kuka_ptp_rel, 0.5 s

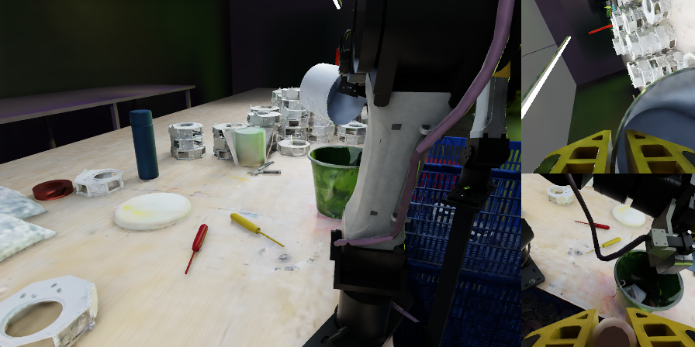R joints 125 74 82 -80 64 57, -11 -37 327, 66 63 -41, 74 -64 21, 17. L joints -58 67 47 14 3 106, 212 -36 309, 49 -86 -11, 18 22 -96, 8. Camera -124 629 342, 65 -68 -35, -72 -69 0

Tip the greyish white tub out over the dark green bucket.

R: GRIP(2.2)
L: PTP_REL {A1 -0.19, A2 7.50, A3 15.87, A4 -18.67, A5 -9.82, A6 -14.70}
L: GRIP(0.0)
